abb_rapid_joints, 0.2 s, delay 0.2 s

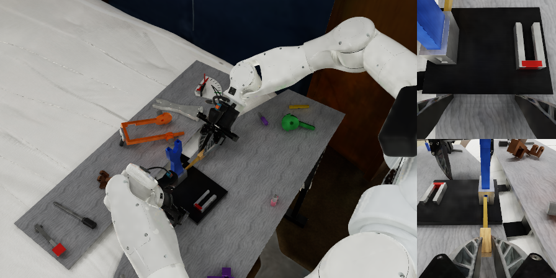R joints -10 -50 -23 -67 62 -7 46, 486 -76 173, 8 79 -61, 99 -10 -1, 14. L joints 40 -50 -35 -79 2 21 -77, 458 123 159, -4 -42 -91, -99 11 -1, 80. Camera 108 450 1038, 36 -52 -78, -82 -57 0
T_ROB_R: MoveAbsJ [-10.4,-49.6,-23.2,-67.5,61.9,-7.4,45.9], vmax, fine, tool0;
T_ROB_R: g_MoveTo 13.8;
T_ROB_L: MoveAbsJ [39.7,-50.2,-34.7,-79.2,2.2,21.0,-77.4], vmax, fine, tool0;
T_ROB_L: g_MoveTo 80.1;

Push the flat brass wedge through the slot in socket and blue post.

T_ROB_R: MoveAbsJ [-10.6,-51.0,-22.8,-67.6,62.8,-6.2,44.6], vmax, fine, tool0;
T_ROB_R: g_MoveTo 0.0;
T_ROB_L: MoveAbsJ [39.3,-50.7,-34.3,-78.6,2.1,21.2,-77.9], vmax, fine, tool0;
T_ROB_L: g_MoveTo 81.4;
